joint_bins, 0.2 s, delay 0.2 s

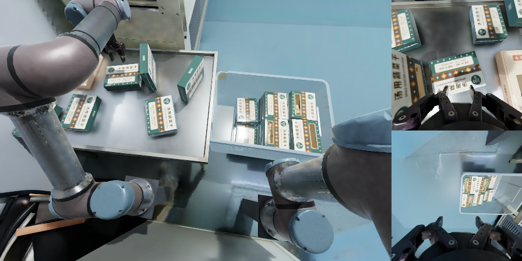R joints 15 -99 107 -108 -62 -70, 371 -684 333, 50 -3 -87, 3 100 -1, 88. L joints 100 -47 62 -93 -87 13, 679 567 107, -20 1 -98, 5 100 0, 61. Camera 73 8 766, 34 10 -94, 13 -99 -6

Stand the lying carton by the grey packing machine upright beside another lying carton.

128 128 128 128 128 128 255 128 129 126 129 128 127 176
